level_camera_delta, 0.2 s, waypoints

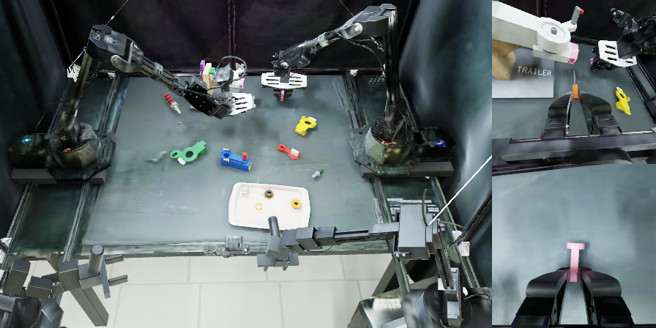R 133 1001 1164, 1 95 30, 100 1 -8, 8. L -9 948 1063, 40 57 72, 91 -37 -21, 9. Camera 1017, 0 76 65, 100 0 0

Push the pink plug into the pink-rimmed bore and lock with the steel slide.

R501486499500499499492 L500500500500500500491
